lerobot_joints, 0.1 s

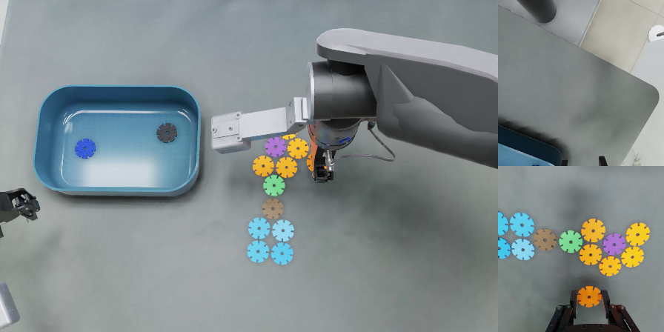R joints 82 26 -109 -91 33 57 45, 384 -68 48, 0 0 -100, 100 3 0, 30. L joints -114 88 132 -122 17 -27 -73, 269 327 123, 0 0 -100, -46 89 0, 40. Camera 147 -3 864, 27 4 -96, 4 -100 -3
{"right_j1.pos": 82.0, "right_j2.pos": 26.5, "right_j3.pos": -108.9, "right_j4.pos": -91.4, "right_j5.pos": 32.8, "right_j6.pos": 57.1, "right_j7.pos": 44.6, "right_grip.pos": 43, "left_j1.pos": -113.6, "left_j2.pos": 87.5, "left_j3.pos": 132.2, "left_j4.pos": -122.2, "left_j5.pos": 17.1, "left_j6.pos": -26.6, "left_j7.pos": -72.9, "left_grip.pos": 57}

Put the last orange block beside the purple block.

{"right_j1.pos": 80.6, "right_j2.pos": 13.2, "right_j3.pos": -107.6, "right_j4.pos": -77.8, "right_j5.pos": 33.6, "right_j6.pos": 57.0, "right_j7.pos": 47.2, "right_grip.pos": 36, "left_j1.pos": -113.6, "left_j2.pos": 87.5, "left_j3.pos": 132.2, "left_j4.pos": -122.2, "left_j5.pos": 17.1, "left_j6.pos": -26.6, "left_j7.pos": -72.9, "left_grip.pos": 58}
